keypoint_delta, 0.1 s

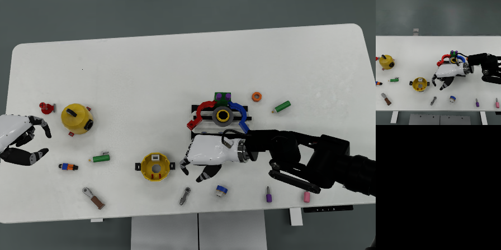R 11 863 131, -41 65 -64, -86 -4 51, 24, tips -42 127 187, -45 171 205, -49 122 151, -69 128 142, -89 134 133. L -320 740 190, 65 76 -1, 11 -9 99, 24, tips 37 99 198, 41 158 210, 44 111 155, 65 115 148, 87 119 142. Camera 959, 0 95 30, 100 0 0

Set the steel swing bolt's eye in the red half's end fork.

R495514494510502496499502500t500501500i500499500m500500500r500500500 L500500500501500504499501495t500501500i500499500
